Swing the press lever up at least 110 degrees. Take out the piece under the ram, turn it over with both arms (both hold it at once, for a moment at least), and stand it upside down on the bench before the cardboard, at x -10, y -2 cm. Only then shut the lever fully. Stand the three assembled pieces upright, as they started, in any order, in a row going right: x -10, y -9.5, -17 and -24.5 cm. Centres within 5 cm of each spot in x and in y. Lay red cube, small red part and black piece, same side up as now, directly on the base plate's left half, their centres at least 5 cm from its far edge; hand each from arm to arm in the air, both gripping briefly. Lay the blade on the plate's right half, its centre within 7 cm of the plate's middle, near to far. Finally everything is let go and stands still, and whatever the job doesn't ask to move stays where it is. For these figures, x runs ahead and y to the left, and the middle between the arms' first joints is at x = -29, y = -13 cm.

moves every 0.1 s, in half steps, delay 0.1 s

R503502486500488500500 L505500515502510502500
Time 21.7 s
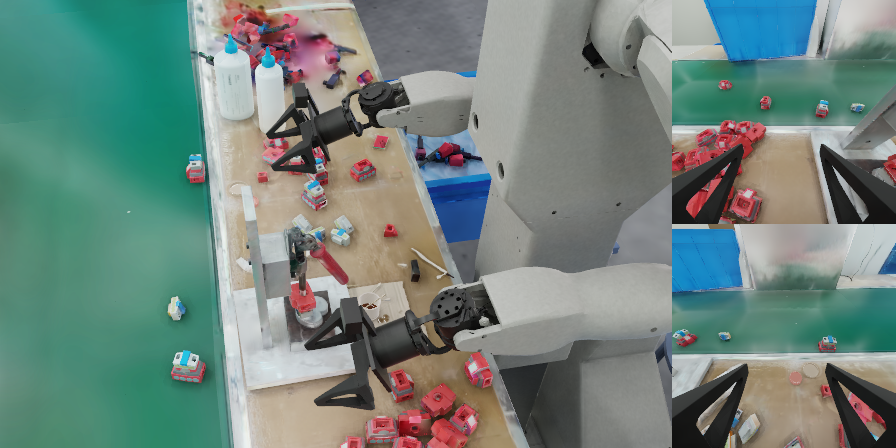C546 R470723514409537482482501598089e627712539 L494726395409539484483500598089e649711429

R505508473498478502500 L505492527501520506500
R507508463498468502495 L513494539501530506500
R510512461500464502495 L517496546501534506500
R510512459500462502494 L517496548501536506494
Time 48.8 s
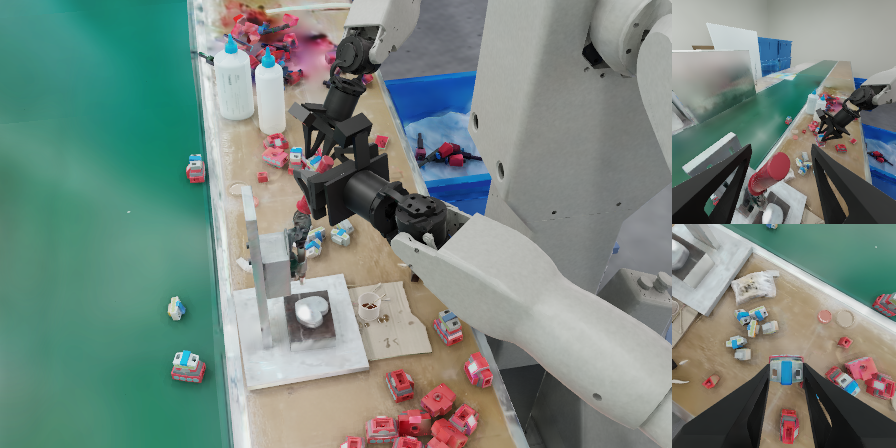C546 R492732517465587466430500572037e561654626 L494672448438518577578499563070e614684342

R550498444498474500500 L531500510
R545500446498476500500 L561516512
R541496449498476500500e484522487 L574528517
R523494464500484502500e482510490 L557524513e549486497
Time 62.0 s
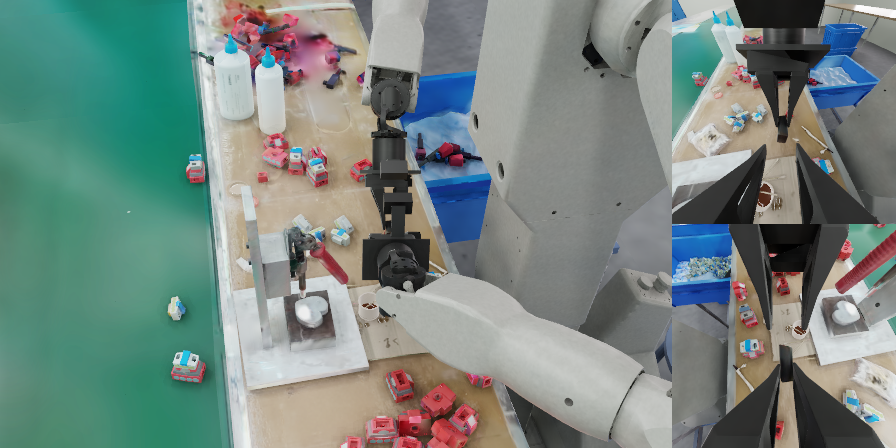C546 R524729471503573432400501497014e539665612 L524725461498546589600499502034e612690348

L495506507
L493502503
L494500501
L494500499
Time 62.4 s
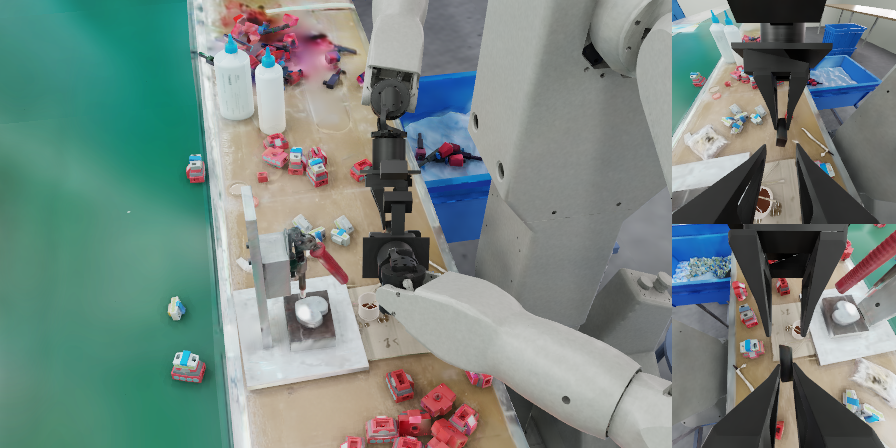C546 R524729471503573432400501497014e539665612 L524725463499546589600499502034e612691349

L494502499
L496502501
L496500501
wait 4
L502504509
L503504515
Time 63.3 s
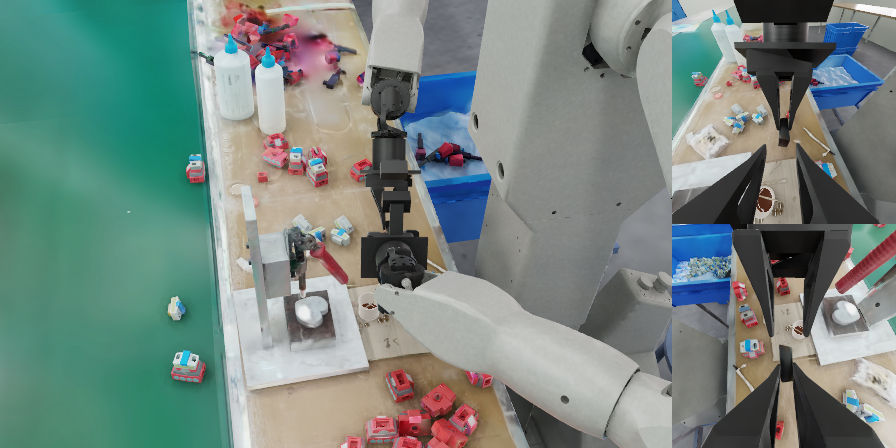C546 R524729471503573432400501497014e539665612 L524725463498546589600500502034e611692349

L504504519
L501502515
L500502512
L498504512
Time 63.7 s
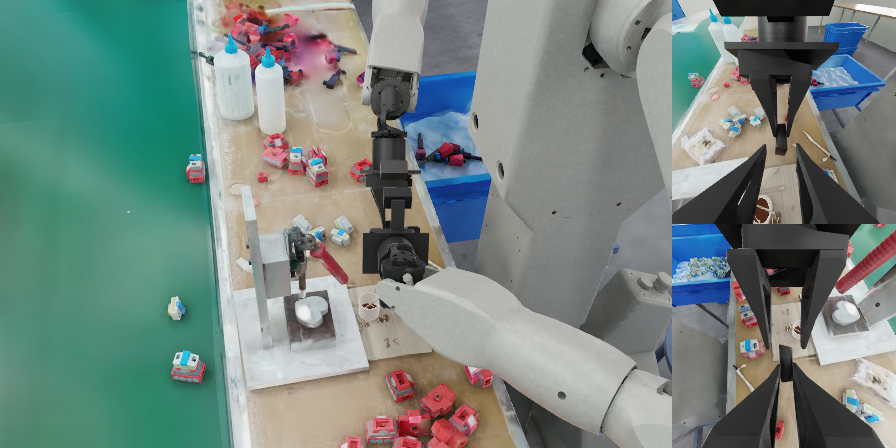C546 R524729471503573432400501497014e539665612 L524726466498546589600500502034e611693351

L500506512
L500506510
L499502504500500498494
L498502500500500500494
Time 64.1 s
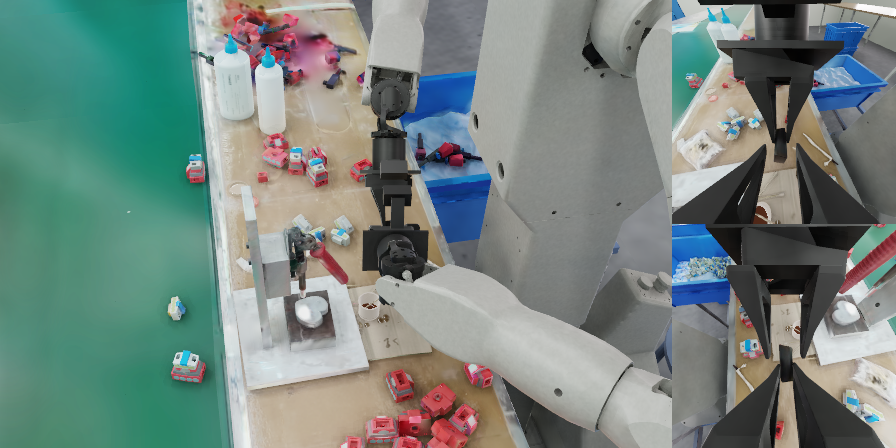C546 R524729471503573432400501497014e539665612 L525727468498546589600500502033e610695352

L498500500500500500489
L500500500500500500489
L500500500500500500489
L500500500500500500491
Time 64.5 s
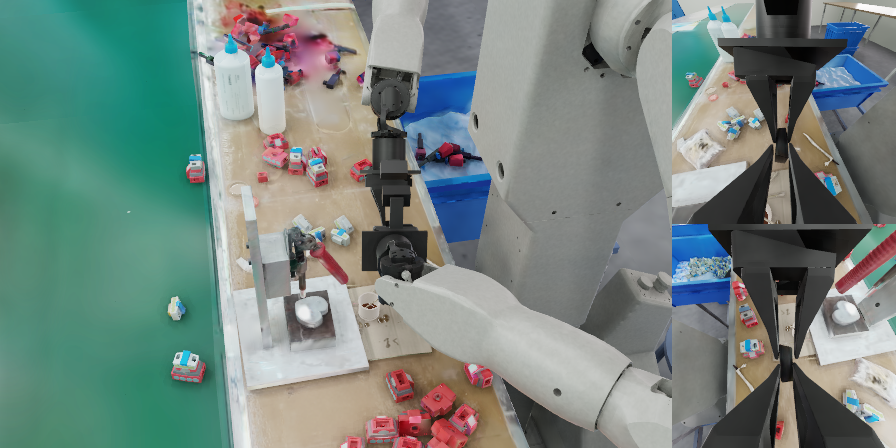C546 R524729471502573432400501497014e539665612 L524727468498547589600499503017e610695352

L500498500500500500492
L500500500500500500493
L502500500500500500495
L500500500500500500504
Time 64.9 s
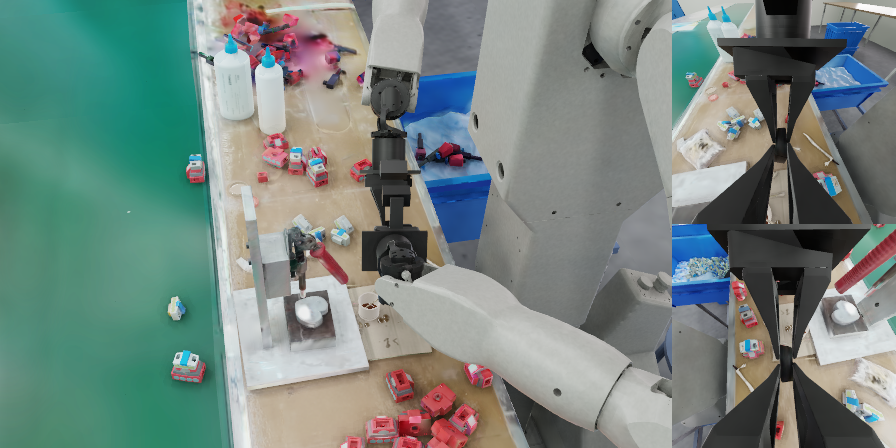C546 R524729471502573432400501497014e539665612 L524727468498547588600499503014e610695352

hold
hold
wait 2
R500500500500500500515
R500500500500500500515
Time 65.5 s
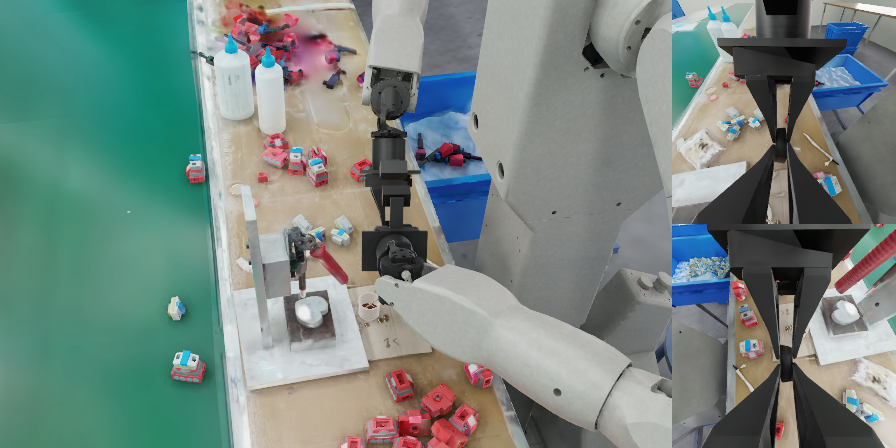C546 R524729471502573432400501497016e539665612 L524727468498547588600499503014e610695352

R500500500500500500510
hold
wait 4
R501482516 L500490478
R500466533 L498482457
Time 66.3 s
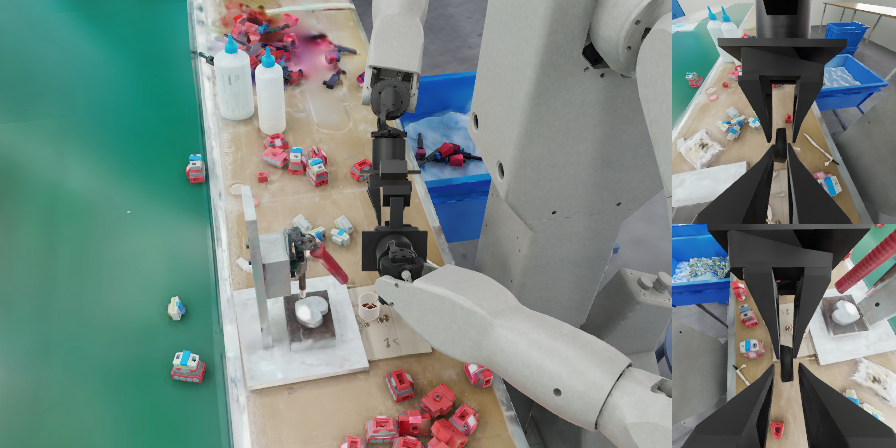C546 R524729471502573432400501497027e539664613 L524727468498546589600499503014e610694352

R497474538502488502500 L490498435498496500500
R490490533503480505500 L482516427496494499500
R485498526503478507500 L485526432498492498500
R491500515502486502500 L493524454
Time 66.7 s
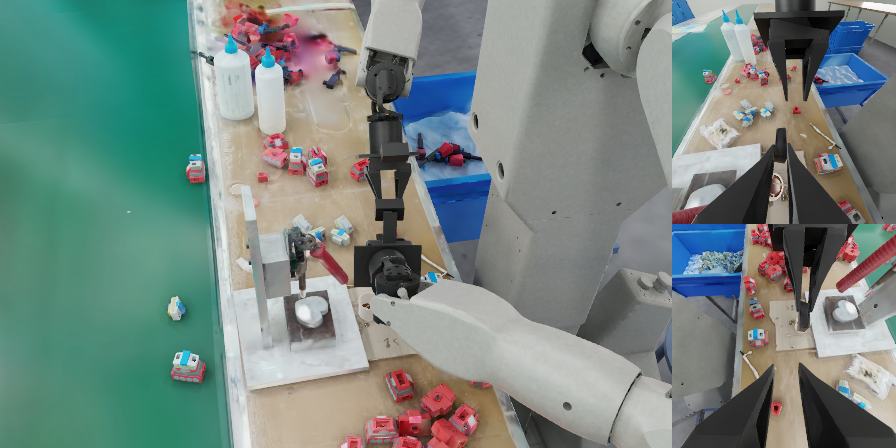C546 R524725477509574433401500487027e540658617 L520726456494547588600501506014e612689347

R491504515502486502500 L493524454498496498500
R493508513504480503500 L483524444498494500500
R493510515504476503500 L475526432498490500500
R490504508501484504500 L486524446498494498500
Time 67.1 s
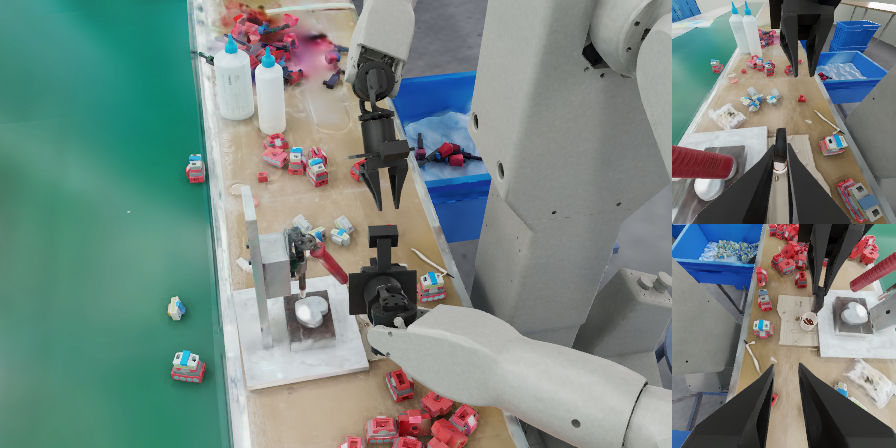C546 R524726480517576437404500473027e538656617 L517730446491547588600500510014e613686344

R490504508501484504500 L487524451498494498500
R496508509502478502500 L481524443498492500500
R496508509502476502500 L480528435498492500500
R491504504501484504500 L488524449498494498500e511496498
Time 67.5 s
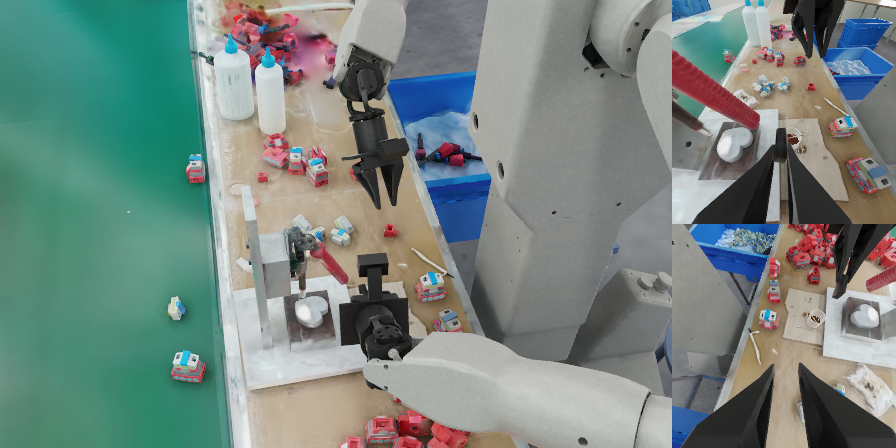C546 R523727483524577441408498460027e536655616 L513735436487547587599500515014e615683342

R495504505501482504507 L487530453498494498500e507504503
R497508507502476502507 L486544455500494498500
R496510509502474502500 L485550454500494498500
R487510512503470505500e485512485 L489558473
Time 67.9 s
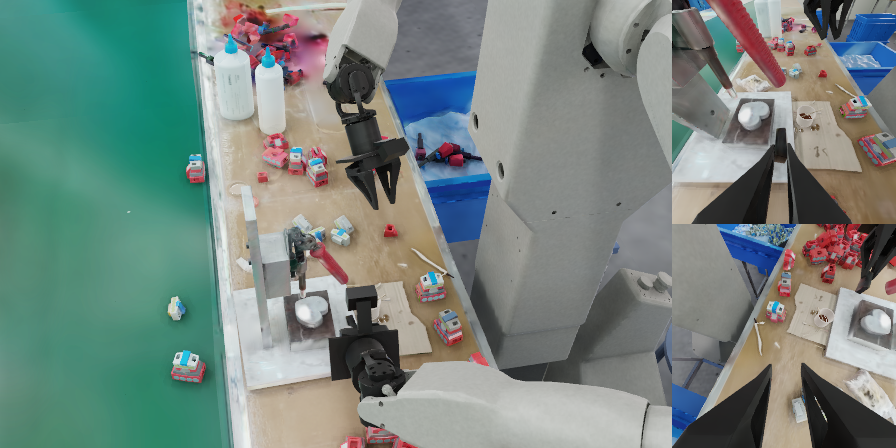C546 R522729485531579447415497447033e533655615 L508741424483549586598500519014e615683342

R491510517503464505500e483514482 L496558501
R491514515503462505500 L501546515
R495516515503460505500 L500530510
R491514515503460505500 L498516500
